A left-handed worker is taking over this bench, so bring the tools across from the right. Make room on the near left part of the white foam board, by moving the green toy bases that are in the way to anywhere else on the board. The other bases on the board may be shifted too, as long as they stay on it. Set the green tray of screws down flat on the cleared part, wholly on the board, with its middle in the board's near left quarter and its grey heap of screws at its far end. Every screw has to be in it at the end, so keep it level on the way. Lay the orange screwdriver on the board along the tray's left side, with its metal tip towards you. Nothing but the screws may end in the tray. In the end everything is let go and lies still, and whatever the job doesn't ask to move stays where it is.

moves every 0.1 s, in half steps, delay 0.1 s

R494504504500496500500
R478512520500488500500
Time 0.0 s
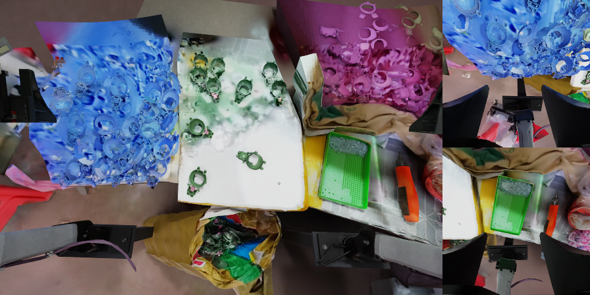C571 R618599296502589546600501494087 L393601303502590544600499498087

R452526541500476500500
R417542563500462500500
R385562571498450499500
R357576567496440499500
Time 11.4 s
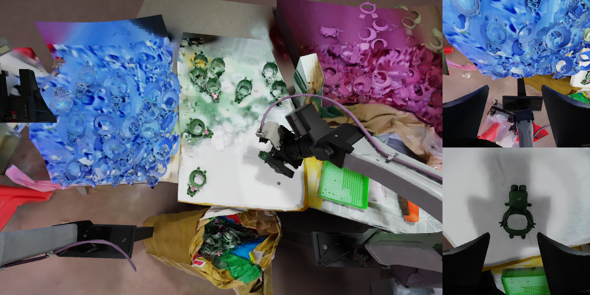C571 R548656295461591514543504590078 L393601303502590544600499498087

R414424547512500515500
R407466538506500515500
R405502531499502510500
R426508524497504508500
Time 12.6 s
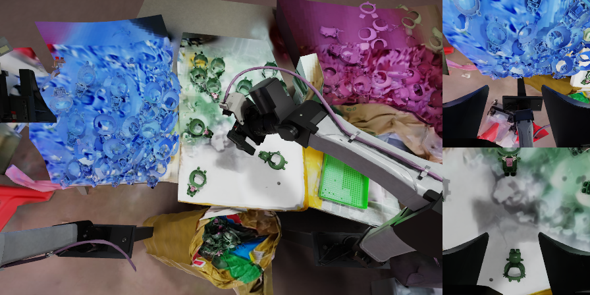C571 R513645312444579525542501591082 L393601303502590544600499498087

R424504525503504510500
R418502531505504510500
R403502537504504512500
R423506527502504507500
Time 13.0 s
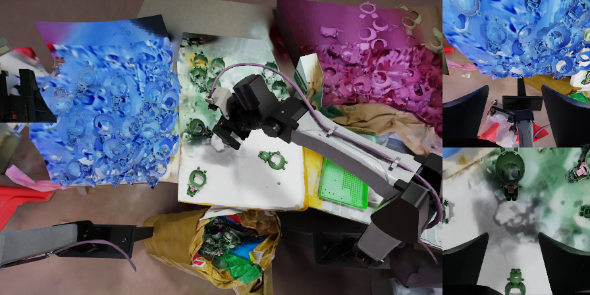C571 R504645316440576526541501591082 L393601303502590544600499498087

R425508527502504507500
R422504530503504510500
R418504529505504510500
R425510523504504508500
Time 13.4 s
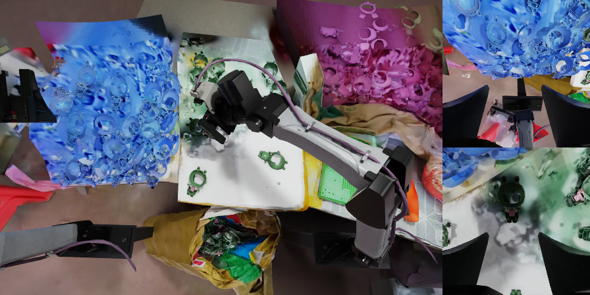C571 R491646321436572528541501591082 L393601303502590544600499498087

R447510514502506505500
R455508514501506504505
R457504515501506504505
R455506514501504504500
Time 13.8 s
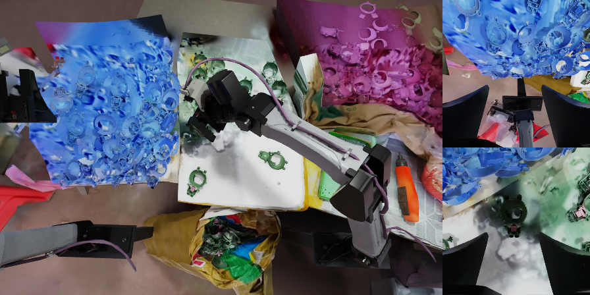C571 R486646323434569528541502591085 L393601303502590544600499498087

R461514508
R465518505500504500500
R467516504
R469514504
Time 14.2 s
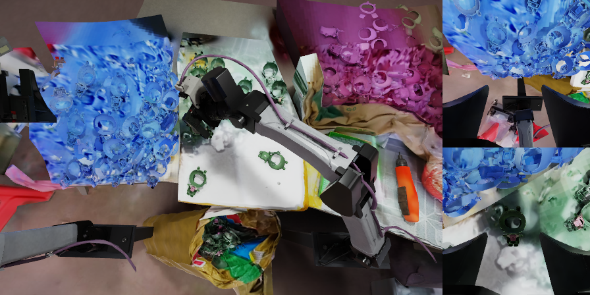C571 R481645325432567529541502591086 L393601303502590544600499498087

R468512506499504502500
R473514506
R478516503
R481516500
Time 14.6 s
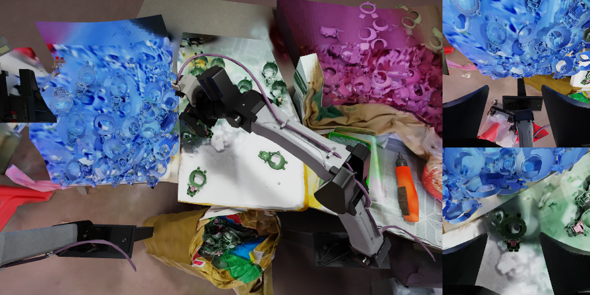C571 R479645327431566530541502591086 L393601303502590544600499498087

R484514499
R486516497
R486516497
R486516497
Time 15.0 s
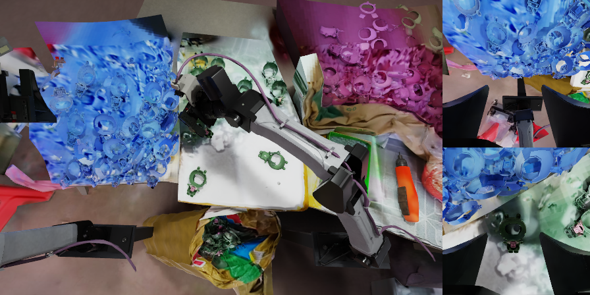C571 R478645327431566530541502591086 L393601303502590544600499498087

R489514496
R494510498
hold
R501498504
